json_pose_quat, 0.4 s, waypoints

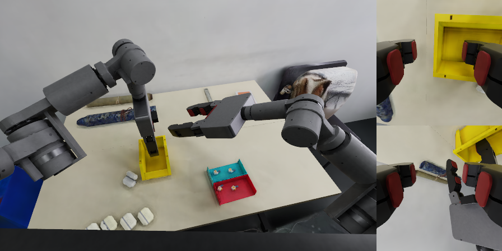R 656 39 919, 45 68 -57, -84 55 0, 106. L 637 181 804, 13 3 -99, -97 -21 -14, 106. Base. Camera 138 0 1455, 67 2 -74, 2 -100 -1
{"right": {"position": [0.656, 0.039, 0.919], "rotation": [0.407, -0.423, 0.780, 0.218], "gripper": 0.106}, "left": {"position": [0.637, 0.181, 0.804], "rotation": [0.053, -0.777, 0.626, -0.042], "gripper": 0.106}, "base": [0.000, 0.000, 0.000]}

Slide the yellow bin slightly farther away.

{"right": {"position": [0.656, 0.040, 0.919]}, "left": {"position": [0.637, 0.183, 0.796], "rotation": [0.054, -0.777, 0.626, -0.041], "gripper": 0.105}}
